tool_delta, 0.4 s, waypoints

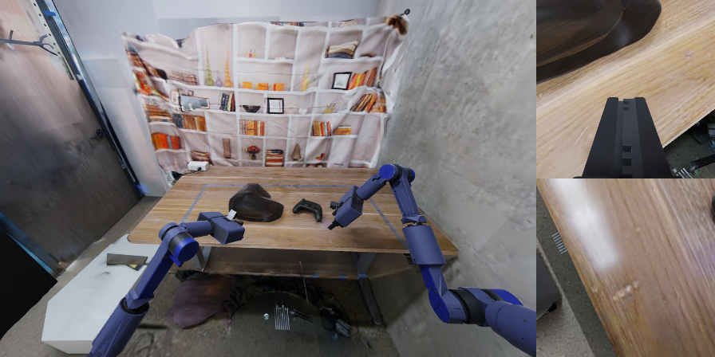R 266 533 517, -36 91 19, 47 1 88, 82. L -116 522 489, 50 58 65, 80 -1 -61, 0. Base. Camera 661, 0 54 84, 100 1 0

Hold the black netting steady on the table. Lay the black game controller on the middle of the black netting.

R501500500500500500500 L499501500 B519504500
